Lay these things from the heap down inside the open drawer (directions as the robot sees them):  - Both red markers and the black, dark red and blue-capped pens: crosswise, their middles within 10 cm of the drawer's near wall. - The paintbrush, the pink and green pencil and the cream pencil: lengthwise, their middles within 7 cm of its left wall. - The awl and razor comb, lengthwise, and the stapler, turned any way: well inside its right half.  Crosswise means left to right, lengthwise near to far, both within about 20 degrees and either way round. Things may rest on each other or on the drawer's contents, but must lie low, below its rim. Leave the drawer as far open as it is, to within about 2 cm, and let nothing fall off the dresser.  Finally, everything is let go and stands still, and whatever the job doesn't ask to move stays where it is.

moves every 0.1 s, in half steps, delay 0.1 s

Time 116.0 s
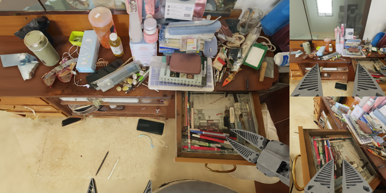C567 R570669279460569561546458578024e581612146 L483616243503537593600497498119e475564081

R521472550498550518500e457484502
R520472552498550518500e466484507
R526474552499550516500
R527470556499550516500
R521470556498550518500e455474539
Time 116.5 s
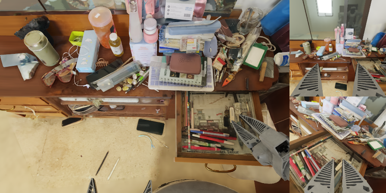C567 R576663291480566573579468551024e569607148 L483616243503537593600497498119e475564081

R518468557498550518500e473482541
R526472558498548518500
R532474560499548516500
R547476571499548516500e507492579
R564480577499548516500e515490596
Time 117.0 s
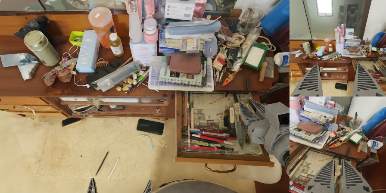C567 R583657306502566575598482513024e562602160 L483616243503537593600497498119e475564081

R585482585499548515500
R585482589499548515500
R582480592499548516500
R582476594499546516500
R548474563501526509500
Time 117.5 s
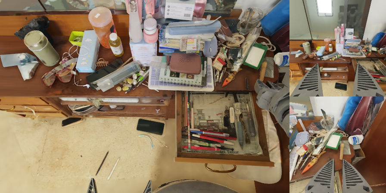C567 R604656325524570568595496470024e565596184 L483616243503537593600497498119e475564081

R510474531504506501500
R499492508
hold
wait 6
R505514510495502502500
R509528522490500505500
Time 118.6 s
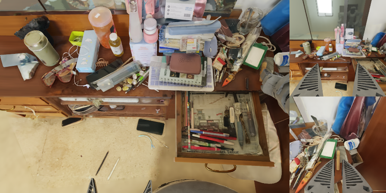C567 R608654331527570566593498464024e568591194 L483616243503537593600497498119e475564081

R510528527490500505500
R509528524492500504500
R503524516e536502523
R506518508497500501500e537512511
R518518498
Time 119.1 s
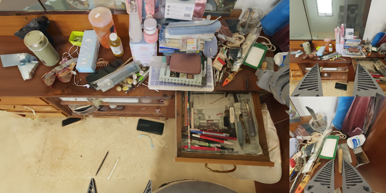C567 R608661336524575562593500464024e573588202 L483616243503537593600497498119e475564081

R511516498
R500512500
R498514499e520512498
R496510499e520512498
R513510494
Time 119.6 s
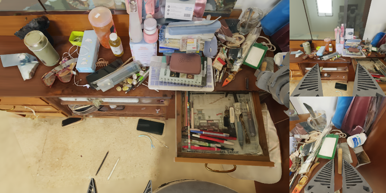C567 R609663336524575561593500464024e576590202 L483616243503537593600497498119e475564081

R504506495
R499506496
R499504497
R497504497
R499504497
R499504497
hold
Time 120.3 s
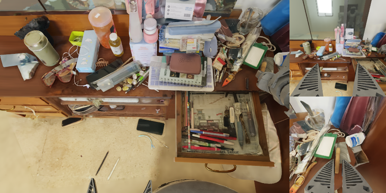C567 R610664336525575561593499464024e578591202 L483616243503537593600497498119e475564081

hold
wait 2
R500500500500500500475
R500500500500500500475
R500500500500500500488
R500500500500500500488
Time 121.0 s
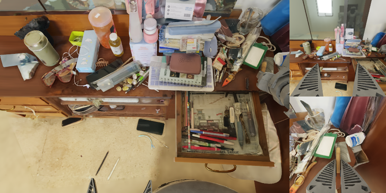C567 R610664336525575561593499464012e577591202 L483616243503537593600497498119e475564081

R500500500500500500488
R496492488
R492486474
R493478477501500498490
R497472484503500497490
R500464494506500496490e512522479
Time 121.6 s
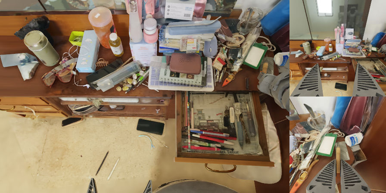C567 R608661333525574562593499464012e576593198 L483616243503537593600497498119e475564081

R504464495508500496490e518526479
R517466495508500494490
R512464496511500493490
R505480498506500496490
R508494496
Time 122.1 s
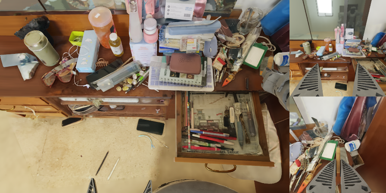C567 R607652332527569567593499464012e577597193 L483616243503537593600497498119e475564081

R509498499
R509498499
R509498499
R509498499
R506498500
R504498499
hold
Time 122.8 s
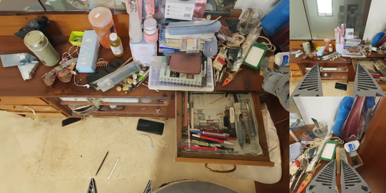C567 R608651332527568568593498464012e577599191 L483616243503537593600497498119e475564081

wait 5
R485506457505494498490
R469510413509488493490
R452530382507484492490
R454534378507484492490
R455538380505484493490
